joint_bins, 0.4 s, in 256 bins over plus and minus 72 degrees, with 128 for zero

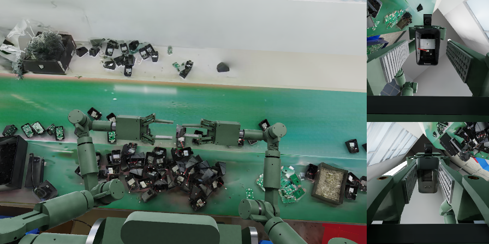R joints 139 -111 109 58 64 -94 -122, 479 -14 223, 0 100 3, -71 2 -70, 33. L joints -122 -118 63 -81 -56 109 -56, 473 47 231, 0 -100 -1, 71 -1 70, 57. Camera 2 -18 1183, 47 1 -88, 6 -100 1

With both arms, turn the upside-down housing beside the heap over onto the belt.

128 128 128 128 128 128 128 0 132 128 136 127 125 122 126 166
